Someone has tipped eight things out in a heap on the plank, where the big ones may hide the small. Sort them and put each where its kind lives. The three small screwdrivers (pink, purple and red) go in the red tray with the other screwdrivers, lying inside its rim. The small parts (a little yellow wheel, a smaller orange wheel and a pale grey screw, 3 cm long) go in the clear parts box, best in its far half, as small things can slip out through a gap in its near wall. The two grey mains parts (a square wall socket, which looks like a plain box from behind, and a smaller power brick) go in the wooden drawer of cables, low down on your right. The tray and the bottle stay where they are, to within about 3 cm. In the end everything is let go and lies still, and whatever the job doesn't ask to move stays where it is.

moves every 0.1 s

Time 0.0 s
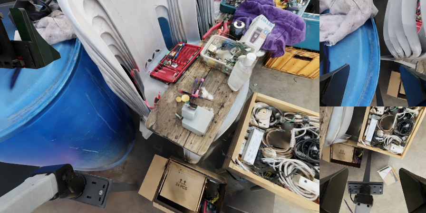C562 R598565282506588548599502484087 L421566322513557581599501483087

R490505502500500501473
R479509505499500501473
R467513507500502502483
R462511508502506502500
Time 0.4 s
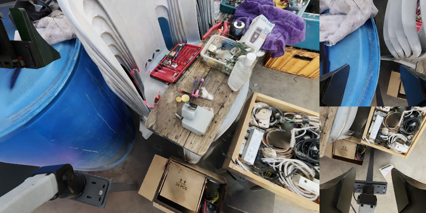C562 R590571284501590544599505487061 L421566322513558581599501483087

R470506505503509501500
R472505506504511501500
R471506508505512502500
R466510508504512502500
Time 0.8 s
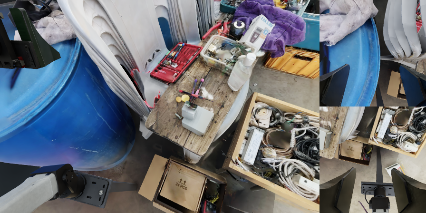C562 R578576286501590543598507484061 L421566322513558581599501483087

R478503506504511502500
R479502507505512502500
R476504508505513502500
R468510509504513502500
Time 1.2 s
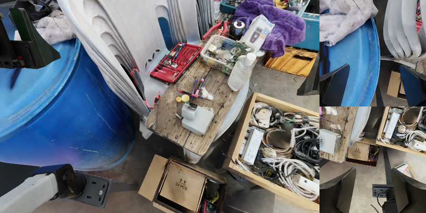C562 R568579288501590544597509478061 L421566322513558581599501483087

R476506507503511502500
R479507509503512502500
R476510512502513503500
R468516513501513503500
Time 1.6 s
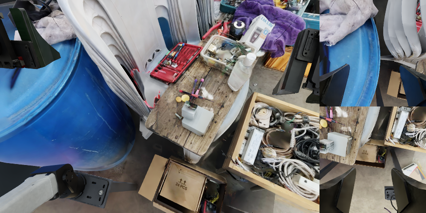C562 R558582290501589545595513472061 L421566322513558581599501483087

R475513510501510502500
R477513511501511502500
R475512512502512502500
R468516514502513503500
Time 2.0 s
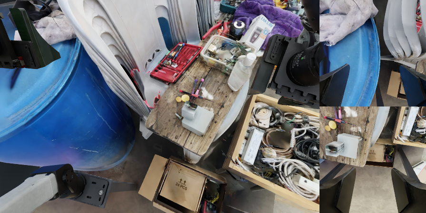C562 R548586293501589545593516466061 L421566322513558581599501483087

R476513510501510502500
R478514511502511502500
R476514511502511502500
R469519513502511502500
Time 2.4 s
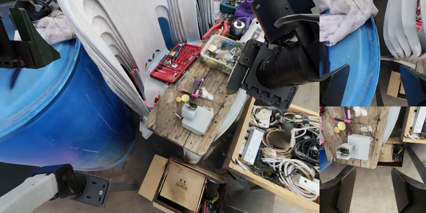C562 R538591295501589545590519460061 L421566322513558581599501483087

R476516510501509501500
R477516511501509501500
R476515512502510501500
R469518513502509501500
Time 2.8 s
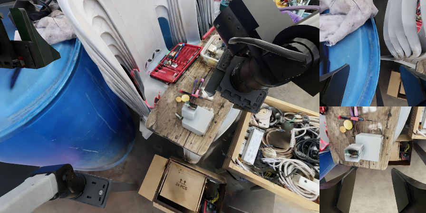C562 R528597297501590543587520455061 L421566322513558581599501483087

R464521513501506500500
R466519515501504499500
R471513516502503499500
R477512514502502498500
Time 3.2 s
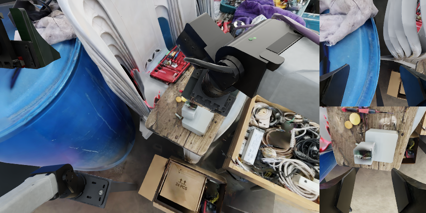C562 R517606299502592540587518454061 L421566322513558581599501483087

R483510511502502498500
R487509510501502497500
R490508509501501497500
R494503508502501497500
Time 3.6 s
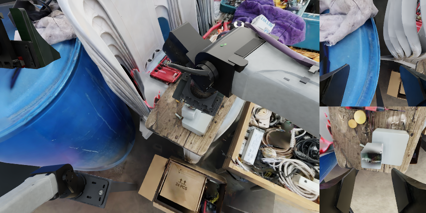C562 R513611301503592539588516455061 L421566322513558581599501483087

R497503506501501497500
R498503506501502497500
R498505505501502497500
R499506504500502496500
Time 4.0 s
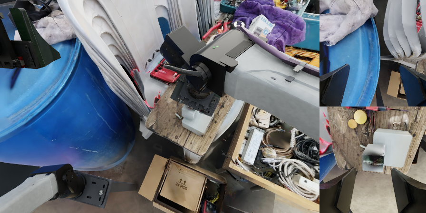C562 R512613301504593538588515455061 L421566322513558581599501483087

R498506504500501496500
R499506504500501496500
R500503503501501497500
R501499503501501497500
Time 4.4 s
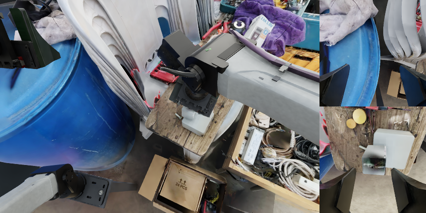C562 R511615302505593536588513455061 L421566322513558581599501483087

R501498503502502497500
R501498503502502497500
R501498503502502497500
R502498503501501497500
R502498502
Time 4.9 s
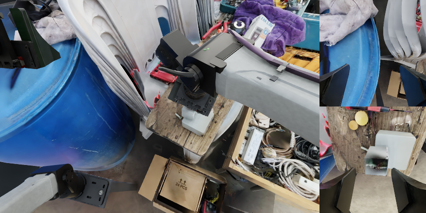C562 R510615303505592538588514455061 L421566322513558581599501483087

R503499500
R503500498
R503501497
R502501496
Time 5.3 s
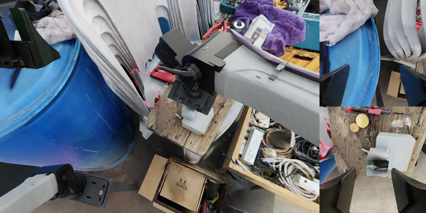C562 R511614303507592539588513454061 L421566322513558581599501483087

R502501497
R501501498
hold
hold
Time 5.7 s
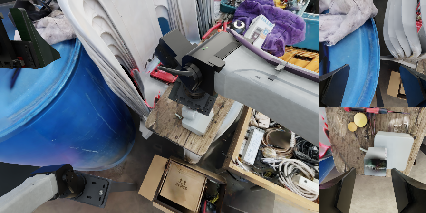C562 R511615303507592538588512454061 L421566322513558581599501483087

hold
R501509500498500499500
R501517499497500497500
R501517499496500497500
R501517499496500497500
R501514499497500498500
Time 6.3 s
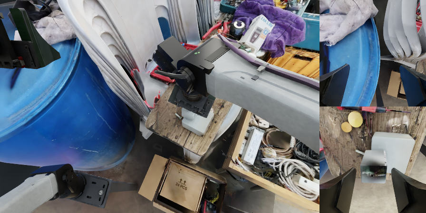C562 R511620302511593534589507454061 L421566322513558581599501483087

R501512500498500498500
R500511500498500498500
R500509500
R500509500498500499500
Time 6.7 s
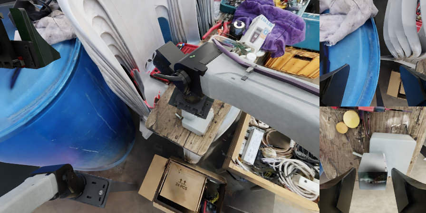C562 R511624302513594532589504454061 L421566322513558581599501483087

R500508501
R500509501499500499500
R499508501
R499506501
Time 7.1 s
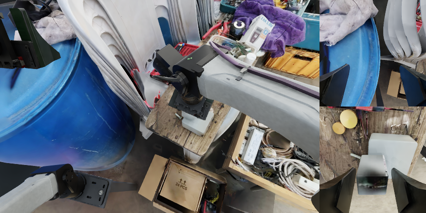C562 R512626302514594530589502454061 L421566322513558581599501483087

R499503501
R499502502
R499502502
R499502502
R499502502
R499502502
R499502501
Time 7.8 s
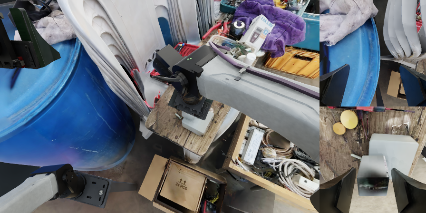C562 R511626302513594530589502454061 L421566322513558581599501483087

hold
R501502499
R501502499
R501502498
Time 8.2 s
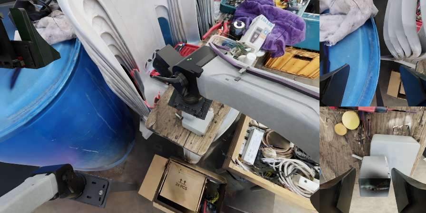C562 R511626303513594531589503454061 L421566322513558581599501483087

R501501499
R501501499
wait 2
R501501499499500499460
R501500499499500499460
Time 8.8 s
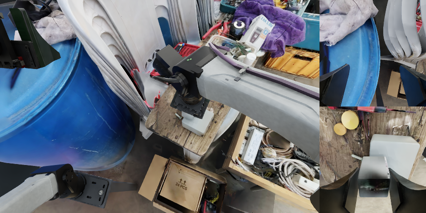C562 R511626302513594531589503454043 L421566322513558581599501483087

R501500499499500499460
R500500499499500500461
R500500499499500500460
R500500499499500500460
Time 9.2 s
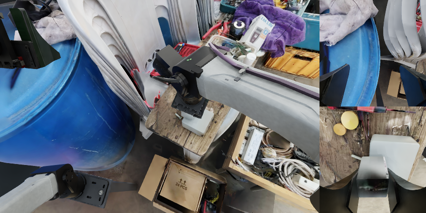C562 R511626302514594531589502454040 L421566322513558581599501483087

hold
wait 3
R504490498501500501490
R508481497502501502490
R520474494502501502490
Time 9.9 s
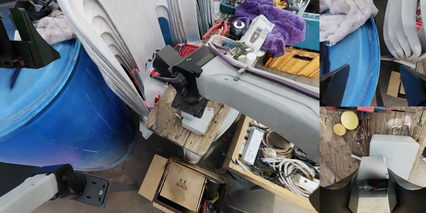C562 R511626302514594530589502454040 L421566322513558581599501483087

R532467491502501502490
R534465489503500503490
R538464492504500503490
R539468491504498504490
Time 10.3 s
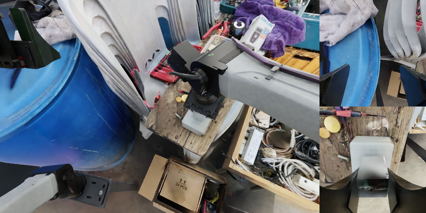C562 R522622299516594529587501451040 L421566322513558581599501483087

R542473489503497503490
R530477493503497504490
R529480496505496505490
R530483496505496505490
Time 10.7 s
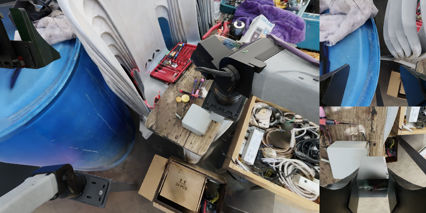C562 R534620296518595527587498451040 L421566322513558581599501483087

R538486493504496505490
R527483500506496506490
R525486503507496506490
R526491503508495506490
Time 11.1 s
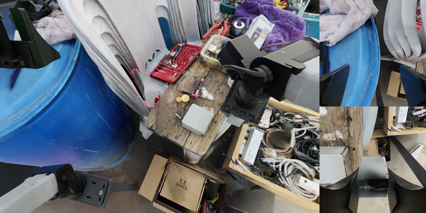C562 R546620293518595525587496450040 L421566322513558581599501483087

R534496501507495506490
R526492504507496505490
R524494508508495505490
R523498511509494505490
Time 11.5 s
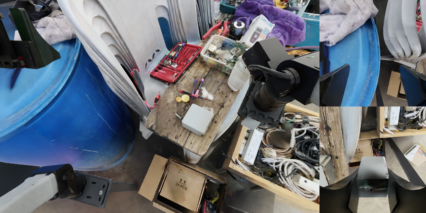C562 R557623291518596523587496450040 L421566322513558581599501483087

R530504508508494505490
R524499509509495505490
R522501513510494504490
R522503516511494504490
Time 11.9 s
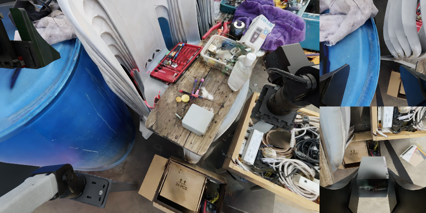C562 R567628290517596521587495450040 L421566322513558581599501483087

R528509516510494504490
R522504515510495504490
R520508518510495503490
R519513521509494503490
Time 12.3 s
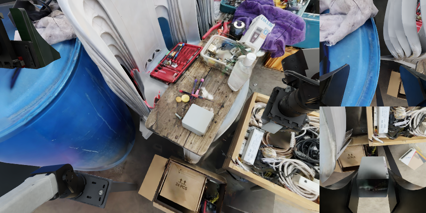C562 R575633292516596523587497450040 L421566322513558581599501483087

R524522521508494503490
R520517518507495502490
R518518520507495502490
R517519524509494502490
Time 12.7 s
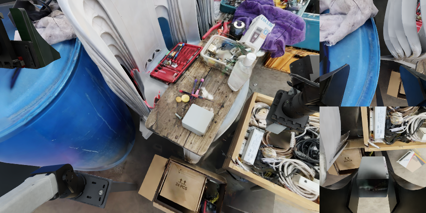C562 R583641294515597521587497451040 L421566322513558581599501483087

R522526527508495502490
R519518522508496501490
R517518524509496501490
R517518528510495501490
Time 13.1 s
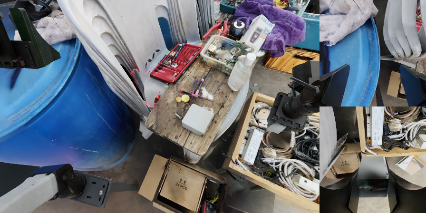C562 R588650296515597521588497452040 L421566322513558581599501483087

R521526530509496501490
R518518526508496501490
R517515532510496500490
R518513539512495500490
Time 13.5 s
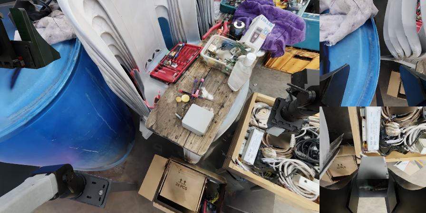C562 R593661298514597518588496452040 L421566322513558581599501483087

R522520543512496500490
R518514535510496500490
R518514534510496500490
R518515537511496500490
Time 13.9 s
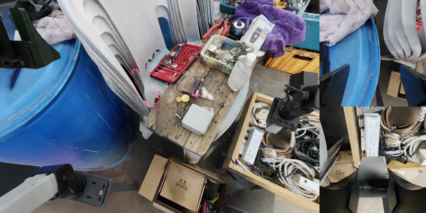C562 R598670303514597518588496453040 L421566322513558581599501483087

R521522540511496500490
R518515533510497500490
R517515532509497500490
R518516535509497500490
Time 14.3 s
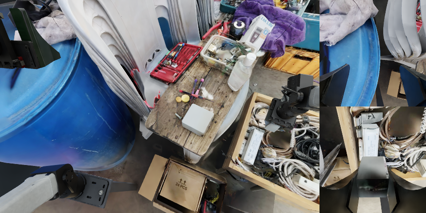C562 R602679307514597518588496453040 L421566322513558581599501483087

R521523541510497500490
R517516532509497500490
R517517529508497500490
R518518531508496500490
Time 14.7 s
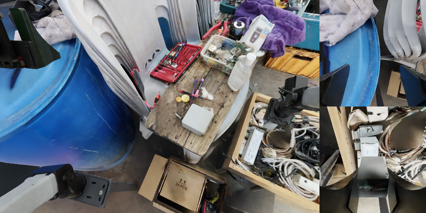C562 R607689312514597519588496453040 L421566322513558581599501483087

R521524538509496500490
R517516530508497500490
R516517527508497500490
R517518529508497500490
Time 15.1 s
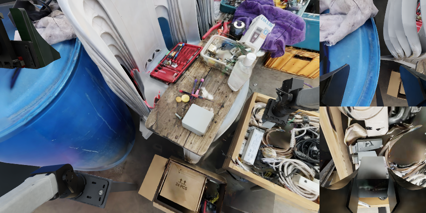C562 R610699317514597519589496454040 L421566322513558581599501483087

R518520532509498500490
R517520528508498500490
R514515524508498500490
R513510524508498500490
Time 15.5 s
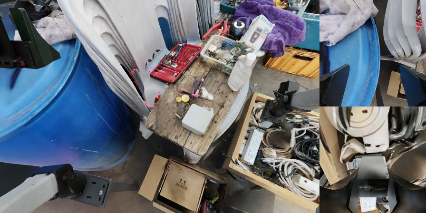C562 R614708320515597520588496453040 L421566322513558581599501483087

R512506523508498500490
R511501522508498500490
R510500520508498500490
R508499519507498500490
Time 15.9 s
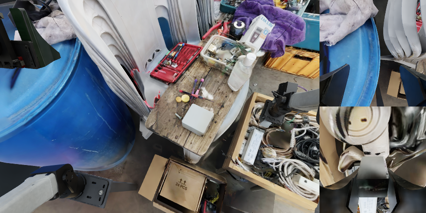C562 R615712322515597520588496453040 L421566322513558581599501483087

R508500518507498501490
R508501518507498501490
R508501517507498501490
R508501516507498500490
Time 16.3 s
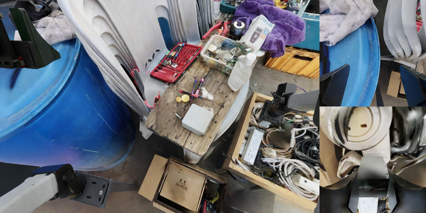C562 R615715323515597521588496452040 L421566322513558581599501483087

R507498516507498500490
R507495516507498500490
R507492518508498500490
R508491519508498500490
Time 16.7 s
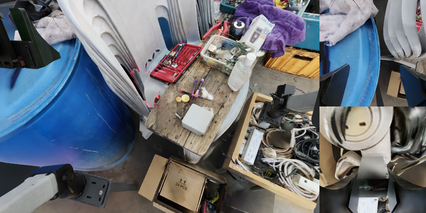C562 R615716322515597520588496452040 L421566322513558581599501483087

R508491519508498500490
R508490519508498500490
R507491517507498500490
R505492514505498500490
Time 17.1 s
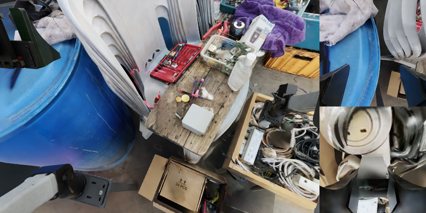C562 R617716324514596524588498453040 L421566322513558581599501483087

R503493511504498500490
R501494508
R501495504
R501496502
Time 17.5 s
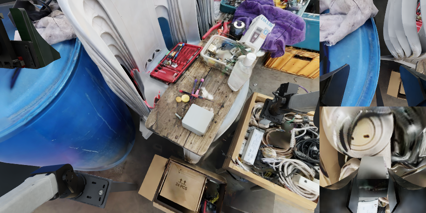C562 R617715326514595527589500455040 L421566322513558581599501483087

R501496501
R501496501
R501496501
R501496501
R501496501
R501496501
R501496501
R501496501
R501497501
R500498501
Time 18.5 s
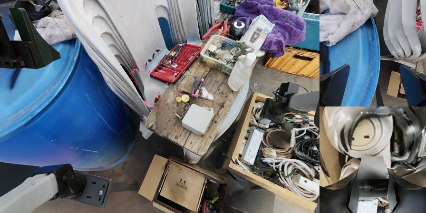C562 R617715327514595527589500455040 L421566322513558581599501483087

hold
hold
hold
R499500499499501500540
R499500499499501500540
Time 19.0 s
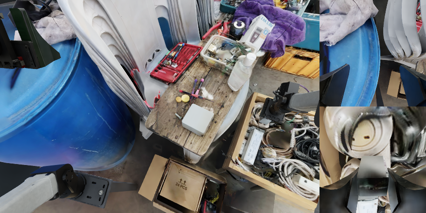C562 R617714327514595527589500455059 L421566322513558581599501483087

R499500499500501500540
R498502498499500500511
R498503497499500500507
R498504497
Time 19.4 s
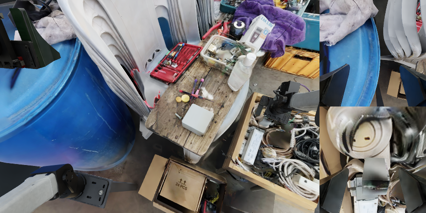C562 R617713328514595528589500455085 L421566322513558581599501483087

R498504497
R498504497
R499504496
R499504496
R499504496
R499503497
R500503498
R499491496
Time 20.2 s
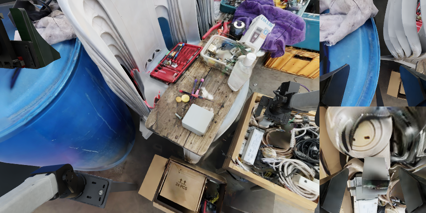C562 R617714327514595527589500455085 L421566322513558581599501483087

R497479494500499500500
R494461488501495500500
R494444492504491499500
R491433491508486498500
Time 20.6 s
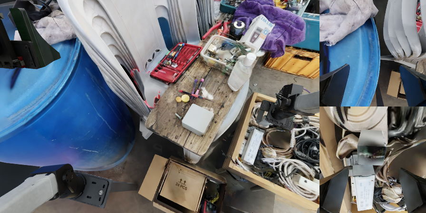C562 R614705317512597522590499457085 L421566322513558581599501483087

R488433488509482498500
R482439479509479498500
R479445474508476499500
R477449472508474499500
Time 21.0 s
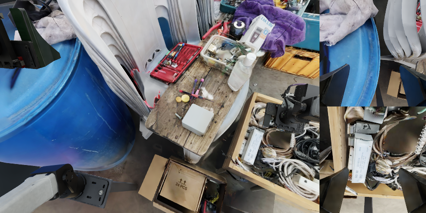C562 R608686304508596527596499472085 L421566322513558581599501483087

R476449473509472499500
R473448475510471499500
R469448477510470499500
R465447480509469500500
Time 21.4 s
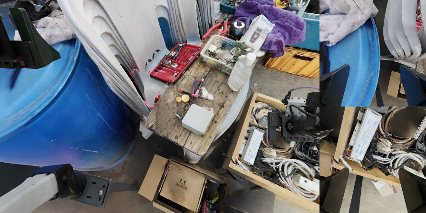C562 R601670292502594534600499496085 L421566322513558581599501483087

R461447481508469500500
R456447481505469501500
R451449477502469501500
R448451479500470502500
